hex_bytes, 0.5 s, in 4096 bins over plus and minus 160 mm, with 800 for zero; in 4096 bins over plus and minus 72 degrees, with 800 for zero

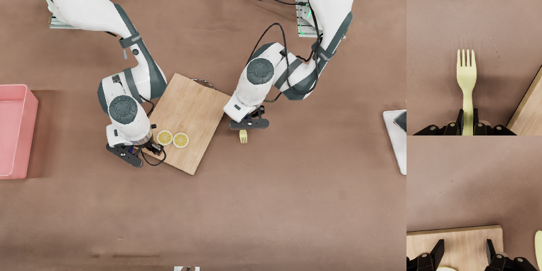R -177 1033 319, 2 100 3, -86 0 51, 62. L 156 1022 427, -1 100 3, -100 -1 -2, 16. Camera 1057, 2 94 33, 100 -2 0

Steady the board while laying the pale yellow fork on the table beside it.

8008008008008008004A27F780D85B8038037FFFFF
